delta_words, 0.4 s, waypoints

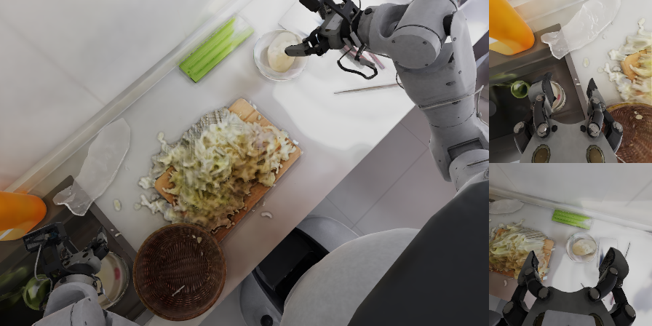R 116 591 409, -71 57 41, 51 1 86, 121. L -368 751 -29, -30 75 60, 91 2 42, 62. Camera 1064, 0 98 20, 100 0 0

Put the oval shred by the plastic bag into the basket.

L right 11 down 89 away 80 tipnear 20 cw 6 tipright 9 close 24
